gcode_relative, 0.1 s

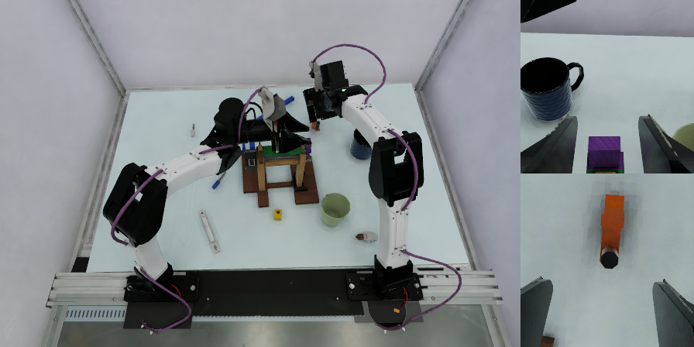R 526 -166 114, 63 16 -76, 28 -96 3, 59. L 323 -92 278, 6 -100 5, -100 -6 -1, 36. Camera -185 7 961, 50 2 -87, 0 -100 -3

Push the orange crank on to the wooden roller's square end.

T1 G91 G1 X3.4 Y1.6 Z-5.6 A0.1 B0.3 C-0.5 S59.8
T2 G91 G1 X0.0 Y0.0 Z0.0 A0.0 B0.0 C0.0 S36.3
